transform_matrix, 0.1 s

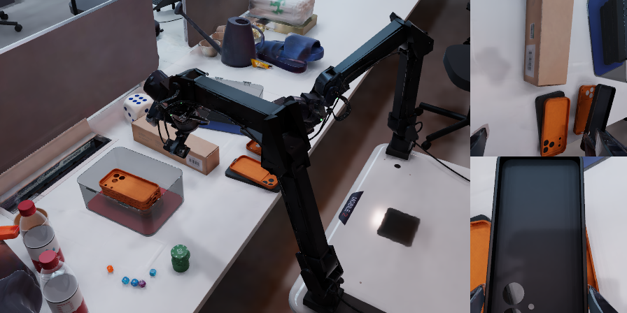R 293 -68 77, 57 -6 -82, -24 -97 -9, 81. L 435 156 193, 25 -51 -83, 1 -85 52, 87. Camera -120 866 853, 40 -66 -63, -85 -52 0
right matrix: 0.790 -0.236 0.566 0.293 -0.246 -0.967 -0.061 -0.068 0.562 -0.091 -0.822 0.077; gripper: 0.081
left matrix: 0.968 0.008 0.250 0.435 0.138 -0.851 -0.506 0.156 0.209 0.525 -0.825 0.193; gripper: 0.087

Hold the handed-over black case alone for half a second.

right matrix: 0.795 -0.164 0.585 0.304 -0.289 -0.949 0.126 -0.043 0.534 -0.269 -0.802 0.098; gripper: 0.067
left matrix: 0.979 0.015 0.205 0.422 0.137 -0.795 -0.591 0.133 0.154 0.607 -0.780 0.198; gripper: 0.048
